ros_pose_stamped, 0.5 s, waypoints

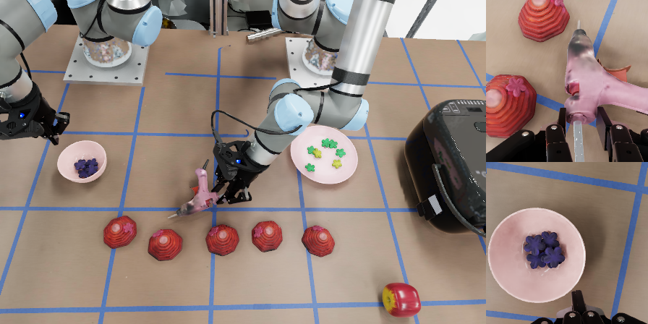R 417 -400 121, 0 0 -100, 18 -98 0, 0. L 536 8 57, 22 -49 -84, -93 -38 -2, 32. Camera 857 11 802, -49 7 -87, 2 100 7
right_pose: {position: {x: 0.4172, y: -0.3997, z: 0.1213}, orientation: {x: 0.996, y: 0.090, z: 0.001, w: 0.001}}
right_gripper: {position: 0.0000}
left_pose: {position: {x: 0.5357, y: 0.0082, z: 0.0568}, orientation: {x: 0.795, y: -0.538, z: 0.240, w: 0.148}}
left_gripper: {position: 0.0318}

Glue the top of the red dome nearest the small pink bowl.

right_pose: {position: {x: 0.4172, y: -0.3999, z: 0.1212}, orientation: {x: 0.996, y: 0.090, z: 0.001, w: 0.001}}
right_gripper: {position: 0.0001}
left_pose: {position: {x: 0.4243, y: 0.0665, z: 0.0469}, orientation: {x: 0.827, y: -0.442, z: 0.307, w: 0.164}}
left_gripper: {position: 0.0001}
